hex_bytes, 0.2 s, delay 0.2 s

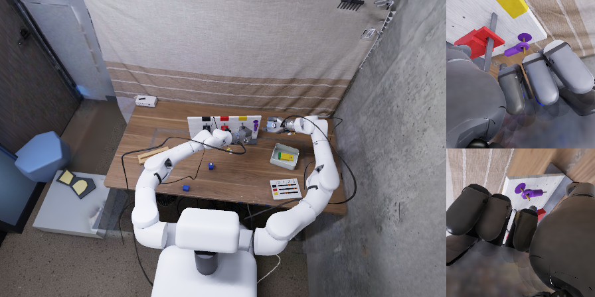R 302 1134 860, 9 86 50, 92 12 -37, 52, tips -27 -133 239, -24 -191 239, -4 -138 138, 19 -142 130, 32 -145 124. L 134 1191 864, -3 51 86, 100 0 4, 52, tips -54 137 231, -52 197 232, -18 138 131, 4 142 127, 23 144 123. Camera 1394, 1 84 54, 100 -2 0

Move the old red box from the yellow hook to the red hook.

8008008008008008006C78008008008008008008008008008008008008008008007CA81E8157EE8158016B9800800800800800800800800800800800800800800800
